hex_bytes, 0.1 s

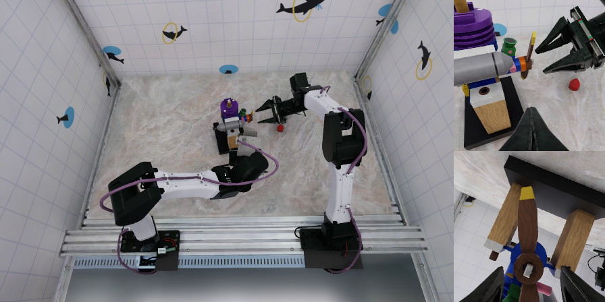R 90 828 617, -88 47 3, 18 40 -90, 44. L 37 766 464, 14 29 95, 99 -1 -14, 0. Camera 945, -4 87 49, 100 4 0

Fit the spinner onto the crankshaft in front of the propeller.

86883C82579692976B866800800800800800800FFF
